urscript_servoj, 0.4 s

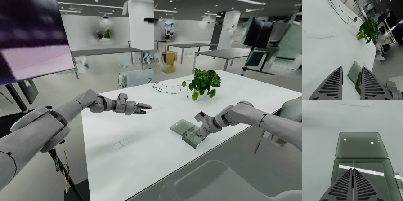R joints 0 -55 -61 -81 48 -47 24, 653 -258 33, 42 32 -85, 62 -78 1, 1. L joints -10 27 48 -37 -82 53 -27, 749 48 189, 46 -77 -44, -23 -58 78, 56. Base. Camera 45 24 671, 87 -1 -50, -1 -100 0
servoj([-0.0035, -0.9630, -1.0591, -1.4204, 0.8301, -0.8190, 0.4272]) # right
rq_move(252) # right
servoj([-0.1799, 0.4656, 0.8374, -0.6526, -1.4393, 0.9271, -0.4791]) # left
rq_move(136) # left
set_base([0.000, 0.000, 0.0000])

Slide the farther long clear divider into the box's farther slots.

servoj([-0.0050, -0.9595, -1.0592, -1.4123, 0.8300, -0.8113, 0.4272]) # right
rq_move(255) # right
rq_move(133) # left
set_base([0.000, 0.000, 0.0002])
